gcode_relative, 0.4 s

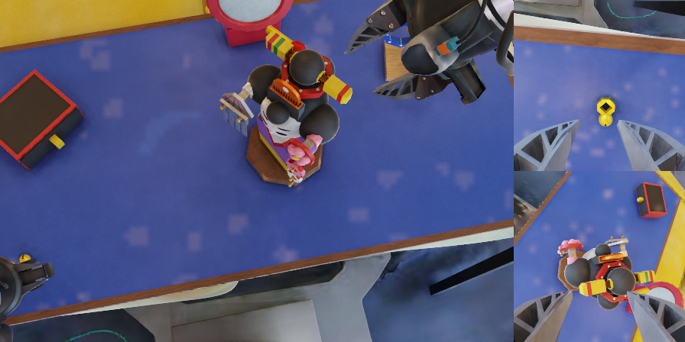R 362 -141 520, 16 50 -85, 78 47 42, 46. L 254 344 259, 32 0 -95, -13 99 -4, 33. Camera 78 31 1036, 34 -5 -94, -15 -99 0

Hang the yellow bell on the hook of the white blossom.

T1 G91 G1 X0.0 Y0.0 Z0.0 A0.0 B0.0 C0.0 S45.6
T2 G91 G1 X-0.7 Y7.0 Z-0.1 A2.2 B-0.9 C-1.5 S32.6
